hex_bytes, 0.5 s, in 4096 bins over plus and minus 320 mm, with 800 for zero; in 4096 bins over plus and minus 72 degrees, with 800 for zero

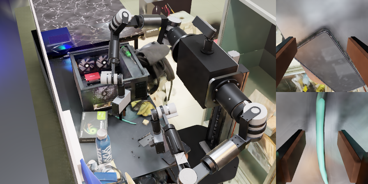R -94 1358 1317, 0 100 0, 49 0 87, 32. L 124 1334 1032, 17 99 1, -8 0 100, 51. Camera 1392, 0 66 75, 100 0 0

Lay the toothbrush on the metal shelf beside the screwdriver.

7FE7FE81F800800800970800800800800800800520
